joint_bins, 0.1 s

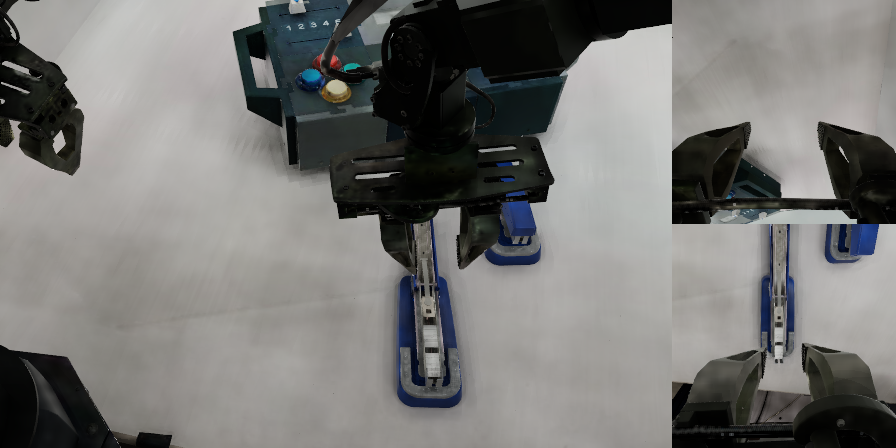R joints 54 12 22 -3 61 49, 203 -11 128, -3 -12 -99, 11 -99 12, 32. L joints 15 -17 50 -8 47 40, 253 338 163, 18 -5 -98, 33 94 2, 68. Camera -104 37 567, 60 7 -80, 11 -99 0

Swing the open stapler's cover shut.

120 134 118 126 125 121 197 128 128 128 128 128 128 255
